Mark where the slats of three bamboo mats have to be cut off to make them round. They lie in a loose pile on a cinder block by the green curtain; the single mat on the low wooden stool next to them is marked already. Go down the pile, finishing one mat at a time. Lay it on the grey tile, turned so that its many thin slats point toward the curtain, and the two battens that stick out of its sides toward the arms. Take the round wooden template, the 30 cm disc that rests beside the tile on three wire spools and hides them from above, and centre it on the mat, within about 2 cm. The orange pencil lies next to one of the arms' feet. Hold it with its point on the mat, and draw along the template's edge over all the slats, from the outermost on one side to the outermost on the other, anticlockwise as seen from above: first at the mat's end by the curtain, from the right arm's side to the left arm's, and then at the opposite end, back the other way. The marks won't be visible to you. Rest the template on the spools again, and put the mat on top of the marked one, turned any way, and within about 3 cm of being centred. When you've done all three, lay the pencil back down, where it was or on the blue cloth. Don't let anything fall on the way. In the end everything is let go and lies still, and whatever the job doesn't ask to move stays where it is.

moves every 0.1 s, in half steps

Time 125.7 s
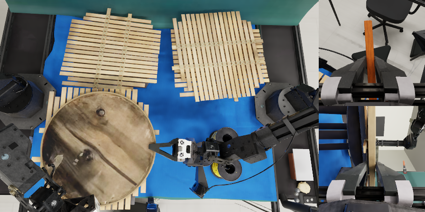C576 R503644258400501505499400501010 L468631203533561428412492453013

L539480518512452481500
L532482525510456478500
L526488531510458478500
L519502542512458478500
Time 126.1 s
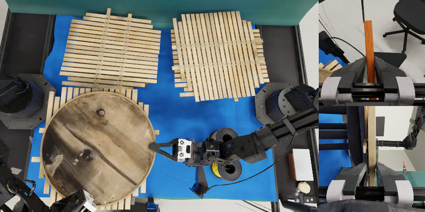C576 R503644258400501505499400501010 L473628206555560442429497430013

L515518554517456478500
L513504548507460470500
L513482539496466463500
L503458520483480457500
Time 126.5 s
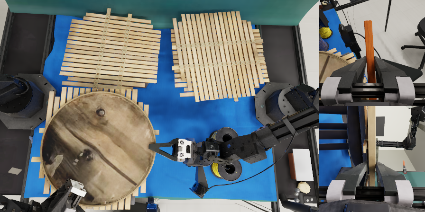C576 R503644258400501505499400501010 L475627213578549461454501411013

L496448505477488455500
L494472501485498465500
L493500504494502475500
L498524508500502486500
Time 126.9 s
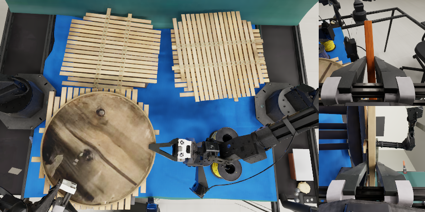C576 R503644258400501505499400501010 L474622213586531459458497409013

L500534512505502492500
L502528511507502496500
L503524508508500497500
L503520508508500497500
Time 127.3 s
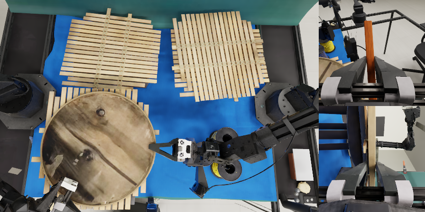C576 R503644258400501505499400501010 L473623214586528458457497410013

L503520508508500497500
L503518505507500500500
L503518505507500500500
L503516505506500499500
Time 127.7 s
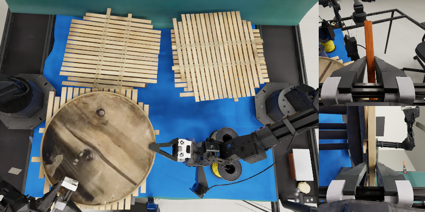C576 R503644258400501505499400501010 L473625214586528458457498410013

L503510505
L503506505
L504504502
hold
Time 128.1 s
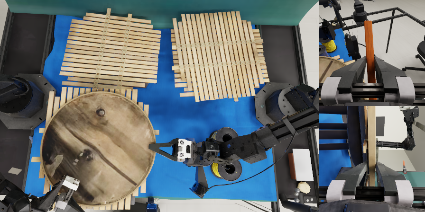C576 R503644258400501505499400501010 L474626214587528459457500410013

hold
hold
hold
L500508504
L503516508
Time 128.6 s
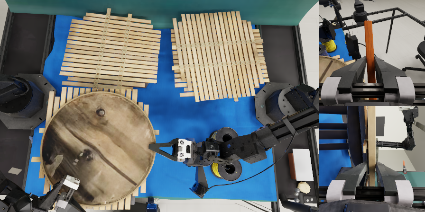C576 R503644258400501505499400501010 L474626215587528459457500410013

L504520510501500502500
L506522510
L508518505
L508516502
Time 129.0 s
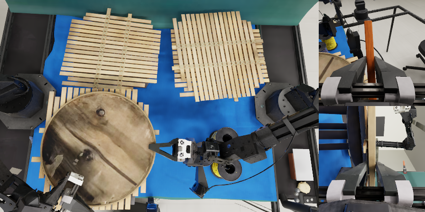C576 R503644258400501505499400501010 L475630216587529459457500410013

L504510500
L503506501
hold
hold
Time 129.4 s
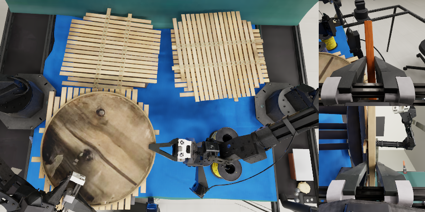C576 R503644258400501505499400501010 L475631216586529459457500410013

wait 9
L500506500
L500508500
L500506500
L500504500
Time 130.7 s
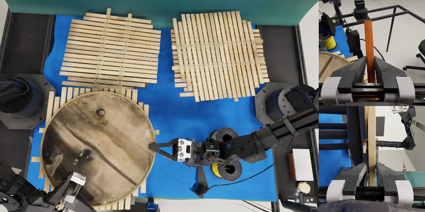C576 R503644258400501505499400501010 L476631216586529459457500410013

L514502503499488498500
L526500505498478497500
L535496504499472494500
L537490503497470492500
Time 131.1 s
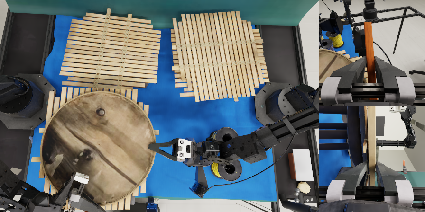C576 R503644258400501505499400501010 L480633218591528470469500405013

L534484502497472492500
L534484502497474492500
L533484503497474492500
L534484505496474493500
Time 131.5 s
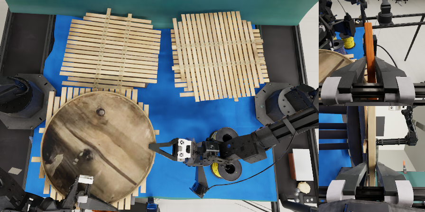C576 R503644258400501505499400501010 L486633220596525486485501401013

L533486508497474495500
L534484509497474495500
L533484512499476494500
L534484514499476494500
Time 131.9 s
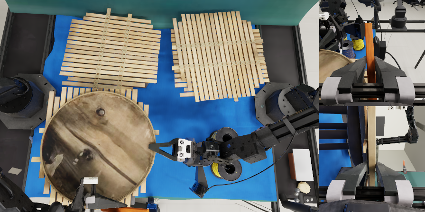C576 R503644258400501505499400501010 L492633222597522501501501400013

L533484512500478496500
L532484511498480497500
L532484511497484495500
L531484509497486495500
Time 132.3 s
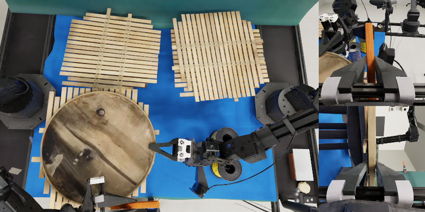C576 R503644258400501505499400501010 L497633225597521513513501401013

L531484512497486495500
L532482513498488497500
L532482513500492496500
L531484512499496494500
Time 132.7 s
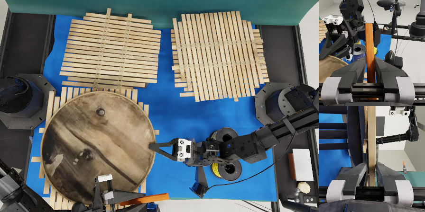C576 R503644258400501505499400501010 L503634228596520519519502402013

L531484512499500494500
L531484509497504495500
L532486511497504495500
L531486512497504492500
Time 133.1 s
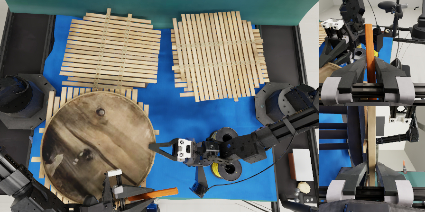C576 R503644258400501505499400501010 L508634231596518519519501402012

L526488512497504492500
L525492513499502494500
L522492510500510496500
L525494506501516497500
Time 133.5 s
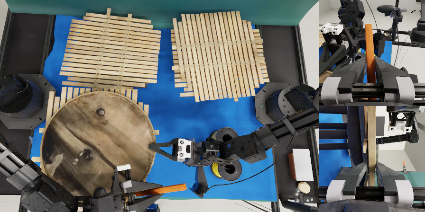C576 R503644258400501505499400501010 L513634233598516515515501401012

L526490508499522498500
L527482509498522497500
L526478512497522495500
L523474514499522494500
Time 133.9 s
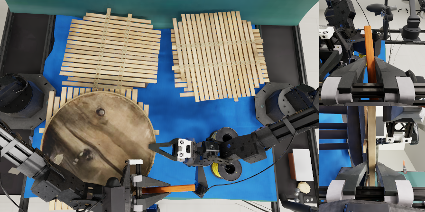C576 R503644258400501505499400501010 L518636233599516502502501400013

L522476517500520496500
L520474513498520497500
L522474517497520495500
L522474517499520494500
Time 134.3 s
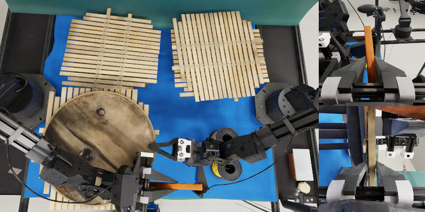C576 R503644258400501505499400501010 L522636235598516489489500401013

L519474519499520494500
L519474519499518494500
L512474519500510496500
L505474516500504496500
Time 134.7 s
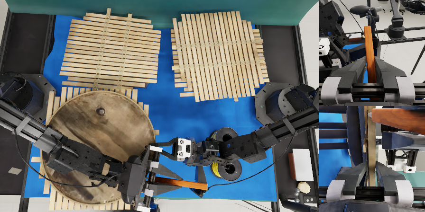C576 R503644258400501506499400501010 L525636236597515480479500402013

R502502496 L500474512
L499472510
L498472508
L498472508
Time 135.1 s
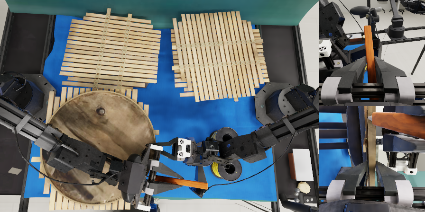C576 R503644258400501506499400501010 L525635237597515479479500402013

L499476506
L498486501
L498492497
L497496495
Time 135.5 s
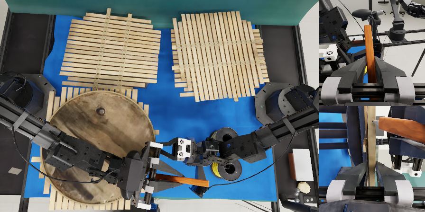C576 R503644258400501506499400501010 L525633238597513480480500402013

L497498495
L498498497
L500500496
L500500496
L500500496
hold
R502500499500500500490 L502478496502500499490
L504458495
L498430513498492497490
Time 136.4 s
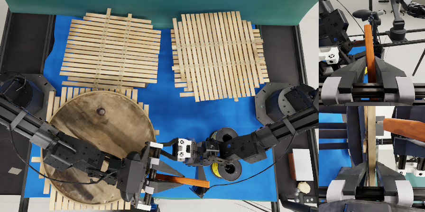C576 R503644258400501505499400501010 L525630239597514481481501402012

L494410532496484493490
R498502508 L476402564495470496490
R496500509 L460398588494460499490
R496500509 L434414602491456512490
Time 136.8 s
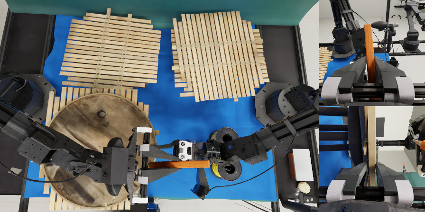C576 R504644257400501505499400501010 L521616248599511495495501400012

R496500509 L414440608492458526490
R497480511502502511491 L390482596491470546490
R497462511502502522491 L375514582489480558490
R516448526502512522491 L374528585487482560490
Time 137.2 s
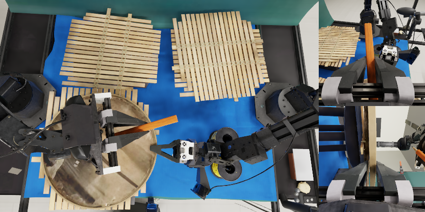C576 R504643257400498504502400500010 L503607267593532516516500401012

R532442541501522521491 L380532595486478558490
R560444548501526513491 L397532615488472550490
R578444543500526512491 L413530636490466544490
R596450530499520510491 L416528641491462539490
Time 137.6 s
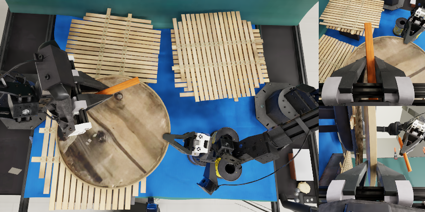C576 R514638265402493519507400497010 L480609290574562527534500406011

R607456521499514510491 L412528639490460537490
R613462512499508510491 L395534619485464537490
R617468507499506510491 L383536603483466537490
R616474506501502509491 L375546587478466537490
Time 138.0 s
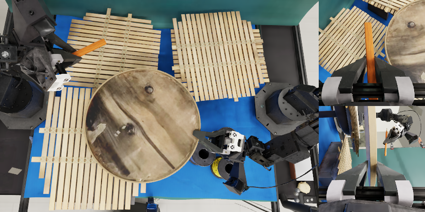C576 R532635267403491524509400497010 L462612310556575534551500414011

R617478503501500509491 L372556582475466536490
R610482503501498509491 L388570593477462531490
R604486501503496508491 L407578605479456527490
R597490501504494510491 L426590619481452523490
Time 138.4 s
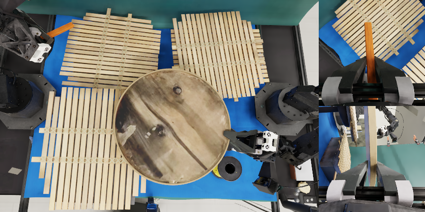C576 R553634266403488522512401498010 L438622328532588534572501430011

R592492500504490510491 L436594624486450518490
R586500498502484511491 L427596621486450511490
R585508497501480513491 L414598612486450508490
R577518495503478512491 L391594598486448504490
